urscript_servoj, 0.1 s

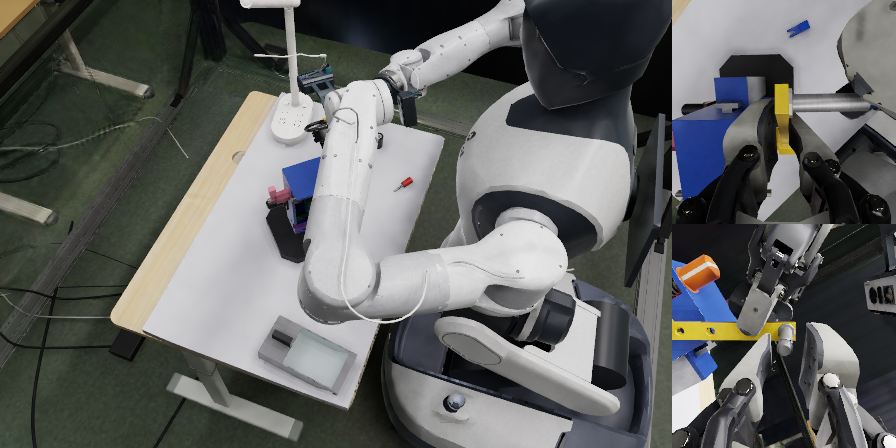R joints -30 -19 8 -118 -81 10 -29, 395 -56 340, 32 92 24, 33 -34 88, 21. L joints -6 -57 -8 -112 -6 31 -66, 409 -11 316, 37 -38 -85, -72 -69 -1, 7. Camera 110 743 1244, 19 -51 -84, -94 -35 0
servoj([-0.5195, -0.3354, 0.1421, -2.0533, -1.4061, 0.1804, -0.5138]) # right
rq_move(214) # right
servoj([-0.1020, -0.9869, -0.1459, -1.9556, -0.0970, 0.5399, -1.1546]) # left
rq_move(241) # left

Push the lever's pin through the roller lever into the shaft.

servoj([-0.5300, -0.2946, 0.1374, -2.0573, -1.4028, 0.1878, -0.5454]) # right
rq_move(212) # right
rq_move(255) # left
